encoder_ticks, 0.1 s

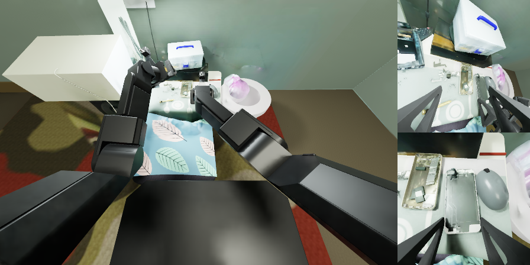R joints -41 -8 44 -52 -23 -39 50, 709 13 22, 61 -1 -79, -1 -100 1, 67. L joints 37 -8 -7 69 40 10 -56, 755 180 126, 71 -36 -61, 0 -87 50, 91. Torso joints 320. Base. Camera 218 26 514, 50 1 -87, 0 -100 -1
1586,1955,2544,1455,1790,1601,2621,67,2468,1956,1970,2835,2498,2167,1406,91,320,0,0,2048

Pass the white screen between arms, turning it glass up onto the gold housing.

1586,1966,2552,1414,1800,1585,2666,52,2468,1956,1970,2835,2498,2167,1406,92,320,0,0,2048
